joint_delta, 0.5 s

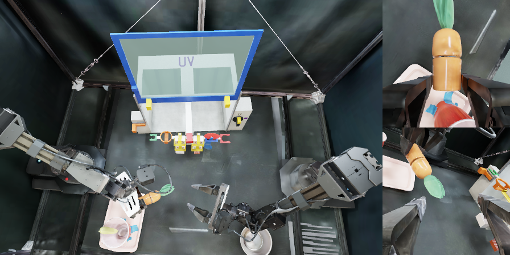R joints 33 10 39 64 -61 -66, -100 -8 188, 30 94 -13, 85 -20 49, 61. L joints -23 -17 40 4 43 -62, -123 167 143, -11 -39 -91, -79 -52 31, 35. Camera -192 -4 1000, 39 2 -92, 6 -100 1

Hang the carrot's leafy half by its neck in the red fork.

R538709279622275367501 L633438499289538556465
